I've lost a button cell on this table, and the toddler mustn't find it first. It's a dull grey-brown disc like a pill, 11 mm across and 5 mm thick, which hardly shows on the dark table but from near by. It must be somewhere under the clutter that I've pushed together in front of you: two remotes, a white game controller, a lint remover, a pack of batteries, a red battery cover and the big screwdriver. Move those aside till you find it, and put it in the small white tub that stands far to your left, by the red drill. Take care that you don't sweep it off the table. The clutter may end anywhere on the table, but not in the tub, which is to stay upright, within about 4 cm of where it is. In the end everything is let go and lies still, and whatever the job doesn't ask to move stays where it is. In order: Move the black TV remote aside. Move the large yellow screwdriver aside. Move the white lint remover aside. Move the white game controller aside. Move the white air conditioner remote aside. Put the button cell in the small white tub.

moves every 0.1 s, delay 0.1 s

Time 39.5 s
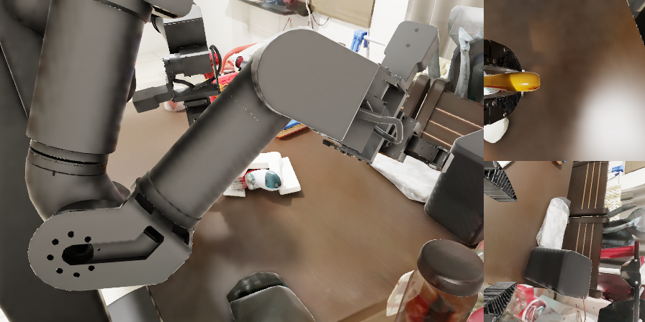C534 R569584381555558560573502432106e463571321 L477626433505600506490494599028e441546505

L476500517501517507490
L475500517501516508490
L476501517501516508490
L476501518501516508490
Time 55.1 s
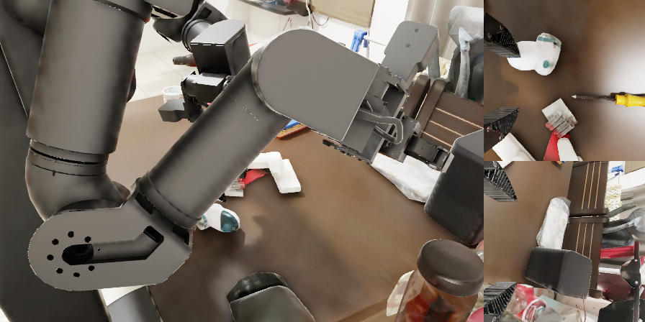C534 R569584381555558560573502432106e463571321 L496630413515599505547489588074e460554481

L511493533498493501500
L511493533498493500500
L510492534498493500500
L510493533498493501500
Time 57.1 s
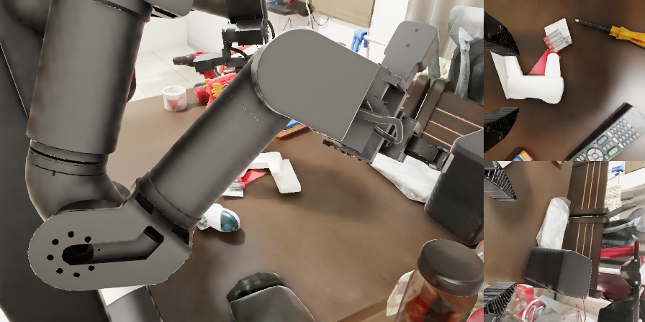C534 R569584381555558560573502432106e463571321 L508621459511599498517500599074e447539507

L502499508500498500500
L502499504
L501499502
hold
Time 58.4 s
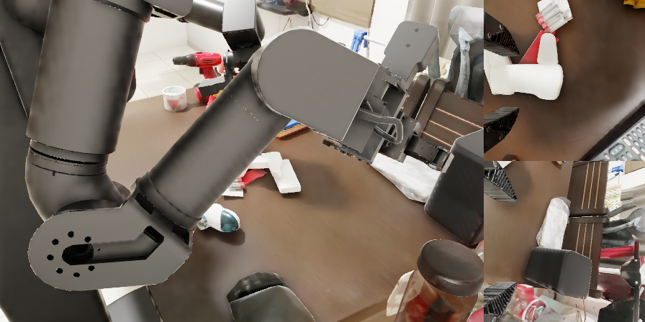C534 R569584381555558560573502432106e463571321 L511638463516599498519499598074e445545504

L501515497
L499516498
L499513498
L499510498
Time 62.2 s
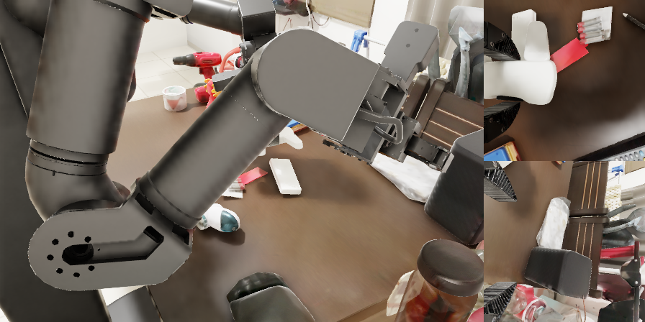C534 R569584381555558560573502432106e463571321 L521631466512599501474502596059e447546501

L515499505498481502490
L516500505498481501490
L515500506499480501490
L514500505498480501490
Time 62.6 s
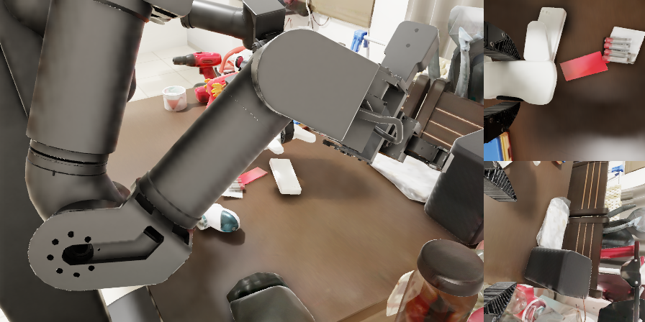C534 R569584381555558560573502432106e463571321 L527631469510600502448503585059e449549498

L515500504498481501490
L515501505499481502490
L515500504498481501490
L515500505498480501490
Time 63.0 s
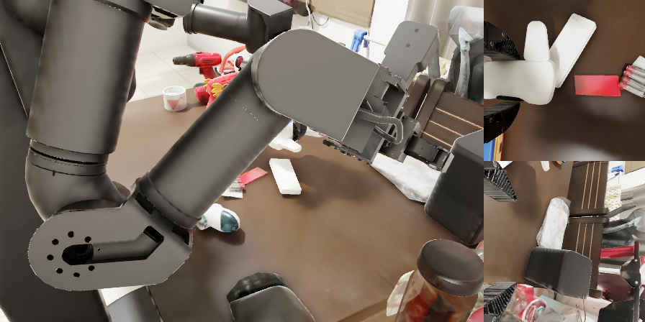C534 R569584381555558560573502432106e463571321 L533632471507600503429503570059e451551495

L515500506498480502490
L516500504498481502490
L515501505499481501490
L514501505498481501490
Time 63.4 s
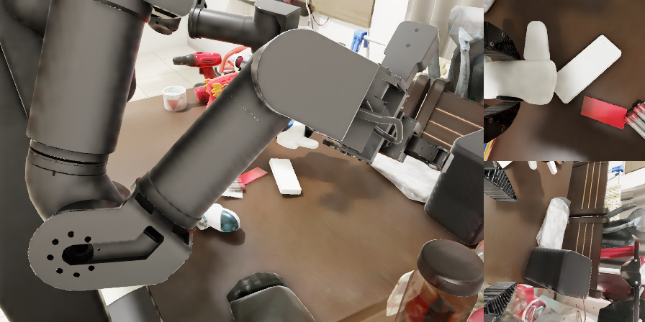C534 R569584381555558560573502432106e463571321 L539632474504600502410502544059e454553490

L512502505498481501490
L512502505499480501490
L511504503499480502490
L511505502498481502490
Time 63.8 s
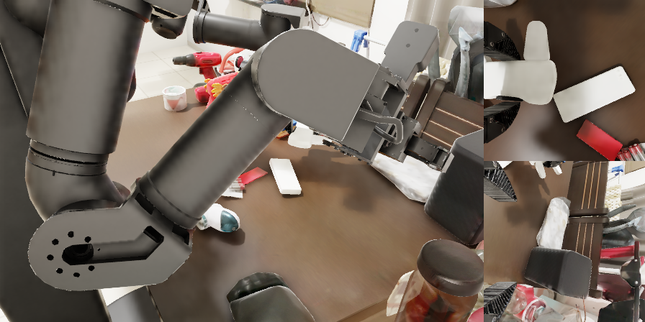C534 R569584381555558560573502432106e463571321 L543633476502600502402501520059e458553485

L512509504498483501490
L514513506499484501490
L510517505500491501490
L506517503e513491493
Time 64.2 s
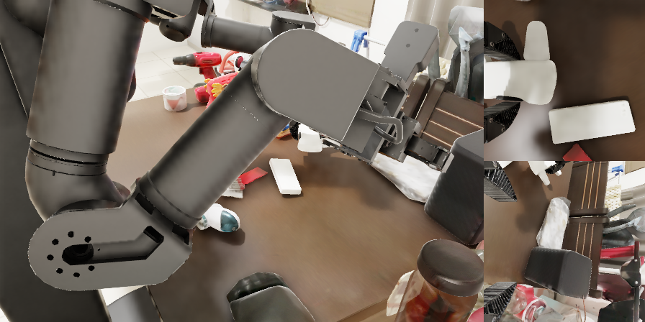C534 R569584381555558560573502432106e463571321 L547639477500600500400500500059e464552479

L502516502e510492496
L503512504
L503509501
L502507501
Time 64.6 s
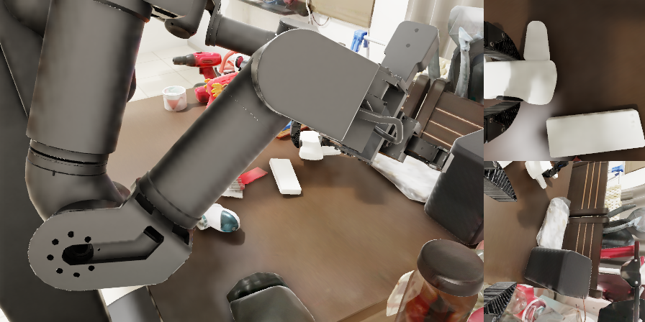C534 R569584381555558560573502432106e463571321 L548645478499600500400499500059e468550475

L502506500
L502506500
L503506500
L502506500
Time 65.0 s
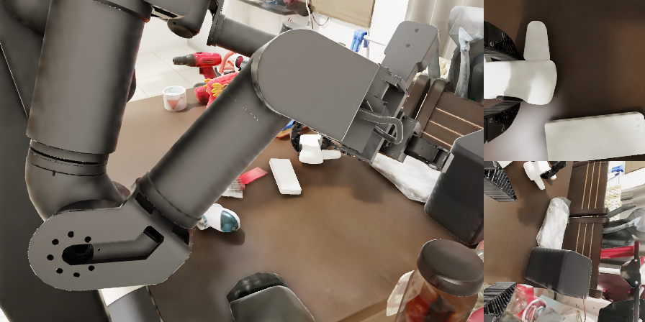C534 R569584381555558560573502432106e463571321 L548649478499600500400499499059e470549473

L502502501
L502499502
L503498502
L502499501
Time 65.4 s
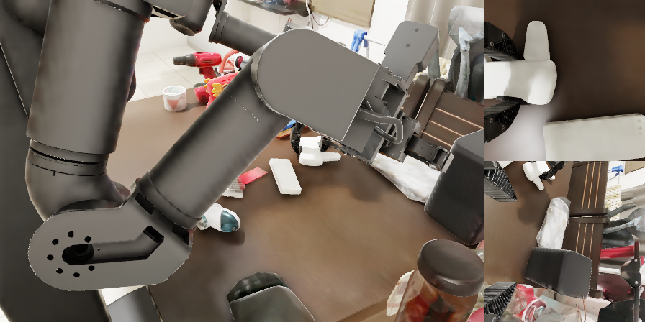C534 R569584381555558560573502432106e463571321 L548649478499600500400499500059e471547472

L502499501
L502498500
L501499500
hold
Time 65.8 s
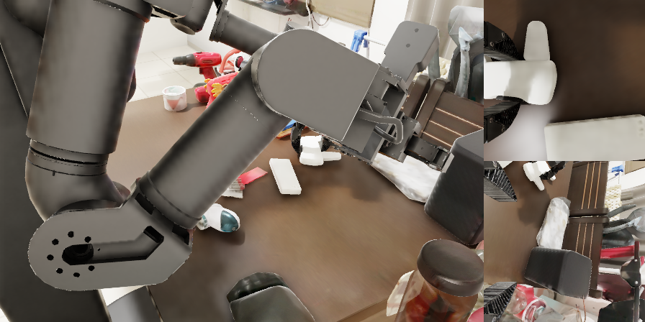C534 R569584381555558560573502432106e463571321 L549649478500600500400500500059e472547472

hold
hold
hold
hold
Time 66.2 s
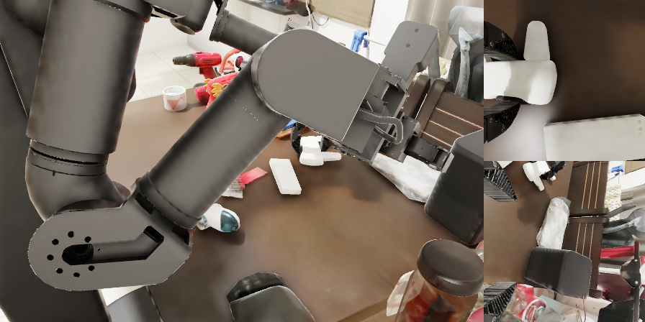C534 R569584381555558560573502432106e463571321 L549649478499600500400499500059e472547472

L500500500500500500514
L500500500500500500514
L500500500500500500512
L500500500500500500505
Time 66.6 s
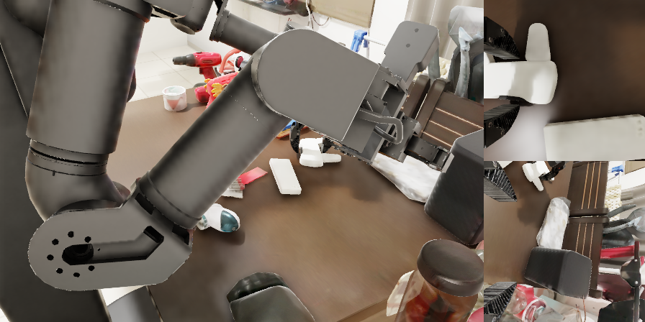C534 R569584381555558560573502432106e463571321 L549649478500600500400500500071e471547473

hold
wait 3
L499481498
L497462496
L491460483499499499500
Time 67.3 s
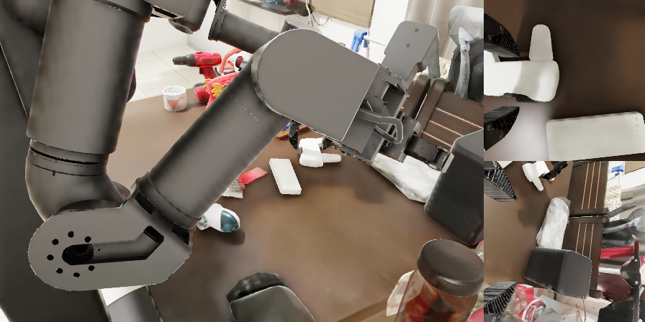C534 R569584381555558560573502432106e463571321 L548642478499600501400499499072e468548478

L485467471499497499500
L480478466499496499500
L481485467499497499500
L483491474499498500500
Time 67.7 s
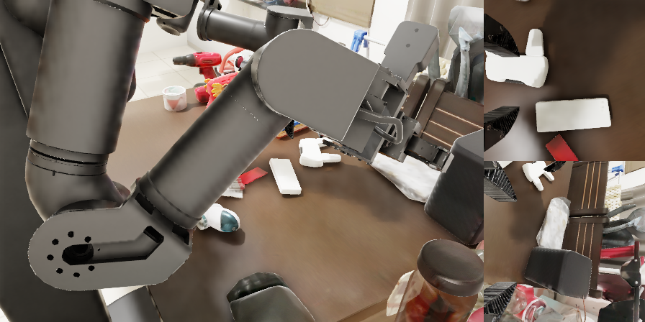C534 R569584381555558560573502432106e463571321 L541631467500600500400500493072e460551485

L482490474500497500500e494502504
L481490475500496500500e496500505
L483490475
L491494486500499500500
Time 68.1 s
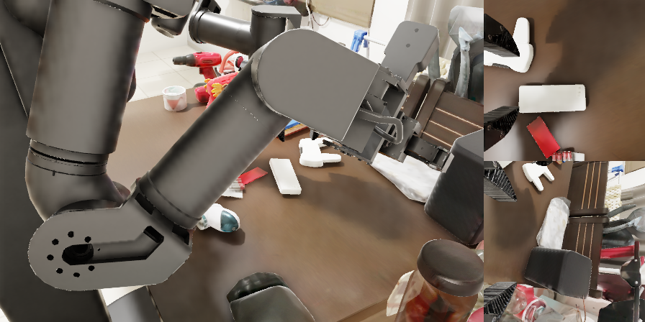C534 R569584381555558560573502432106e463571321 L535627457500600500401500488072e457553486

L492496489
L491496488500498500500
L491496486e503496502
L492497489e505493504
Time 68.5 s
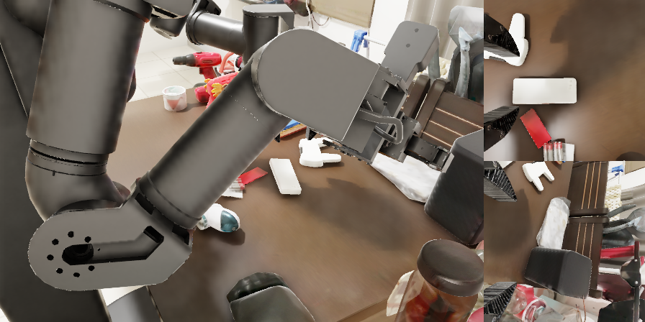C534 R569584381555558560573502432106e463571321 L531625452500600499401500486072e457553487

L496495494501500500500
L496496495
L496497493500499500500
L496497492
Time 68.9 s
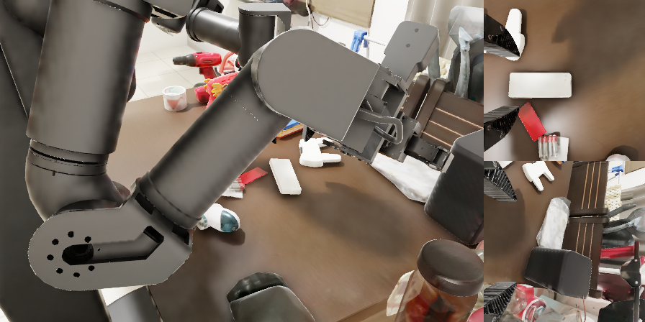C534 R569584381555558560573502432106e463571321 L530624450500600500401500484072e458551488

L496497493e505493502
L497499494e506491504
L500498499
hold
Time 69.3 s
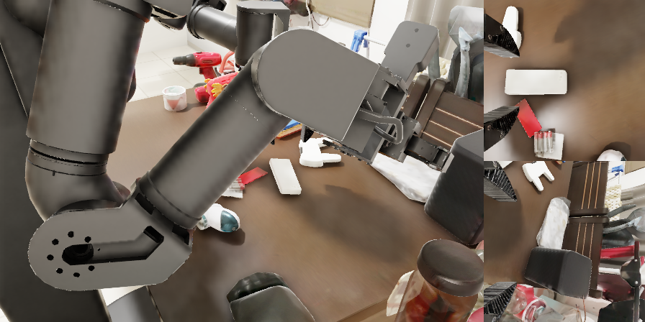C534 R569584381555558560573502432106e463571321 L529623448500600500401500484072e460550488

hold
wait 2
L502515499499500504500
L504530498499500507500
L503527498499500506500
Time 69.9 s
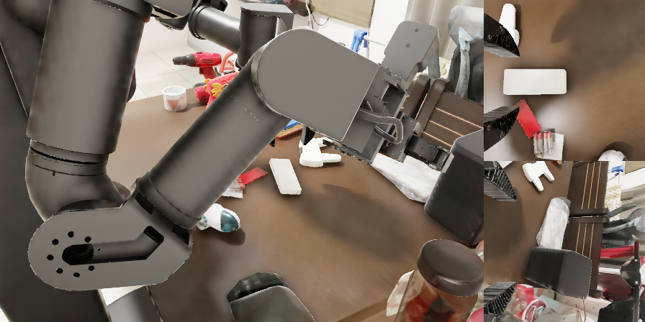C534 R569584381555558560573502432106e463571321 L530629448495600499401495485072e461550486

L500527498499500504500
L501529498499500503500
L498528497500500504500
L499516498
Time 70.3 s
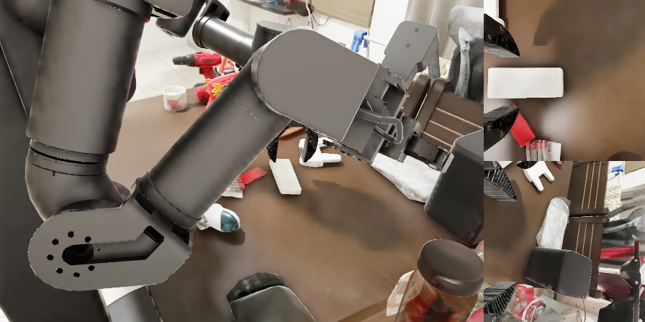C534 R569584381555558560573502432106e463571321 L530639448490600499402490485072e462553480

L499513498
L498514499
L497514498
L497512498
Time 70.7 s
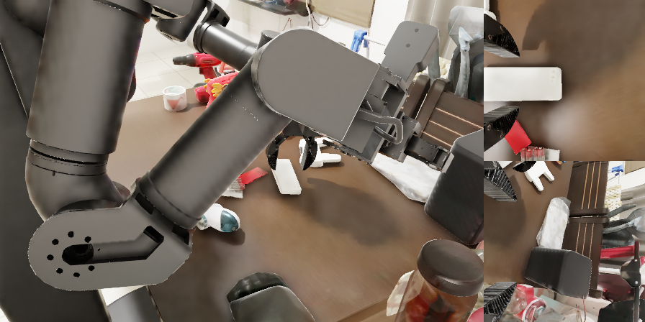C534 R569584381555558560573502432106e463571321 L530644448490599499402490485072e463554477

L498510497
L498509498
L498508498
L498508498
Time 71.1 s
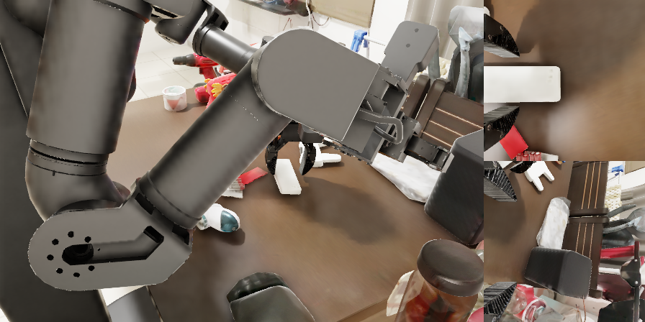C534 R569584381555558560573502432106e463571321 L529648448490599499402490485072e463555476

L498508498
L498505498
L499502498
L500501498
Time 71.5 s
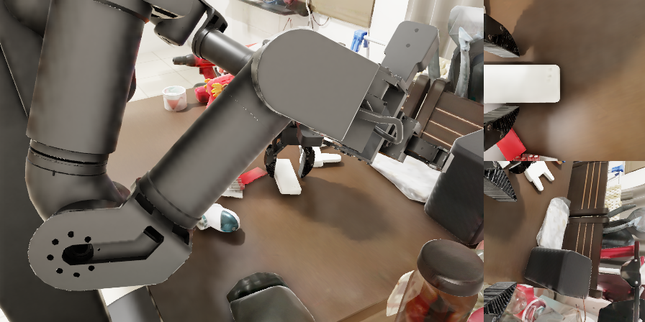C534 R569584381555558560573502432106e463571321 L529649448490599499402490485072e462556475

L499501498
L499501498
L499501498
hold
Le502497502
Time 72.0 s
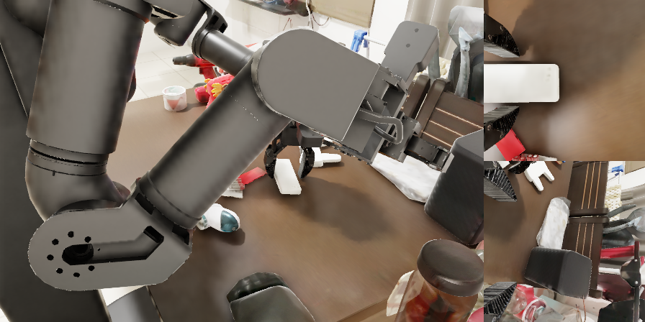C534 R569584381555558560573502432106e463571321 L529650447490599499402490485072e462556475

Le503497502
L502498501
hold
hold
